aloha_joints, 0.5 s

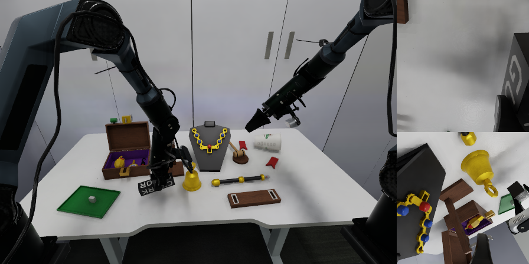R joints -3 113 -65 53 61 82, 345 -165 231, -1 69 -72, -88 34 33, 50. L joints -39 127 -60 22 35 18, 271 138 78, 2 20 -98, -97 -25 -7, 30. Camera -175 34 505, 87 -5 -48, -6 -100 0
[-0.680, 2.209, -1.053, 0.377, 0.608, 0.313, 0.30, -0.056, 1.967, -1.130, 0.927, 1.059, 1.425, 0.50]

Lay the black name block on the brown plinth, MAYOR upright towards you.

[-0.788, 2.070, -1.071, -0.065, 0.244, -0.133, 0.00, -0.056, 1.980, -1.136, 0.940, 1.068, 1.427, 0.50]
